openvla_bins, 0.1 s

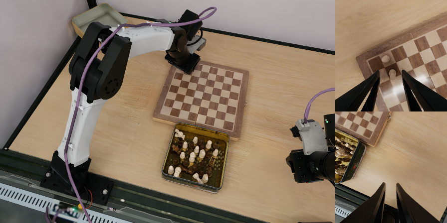R 316 126 618, -7 14 99, 99 -13 9, 20. L 70 -160 889, 27 19 95, 78 54 -33, 41. Camera 725, 0 -52 -85

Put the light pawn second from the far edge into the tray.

128 128 128 128 128 128 58 128 128 128 128 128 128 123
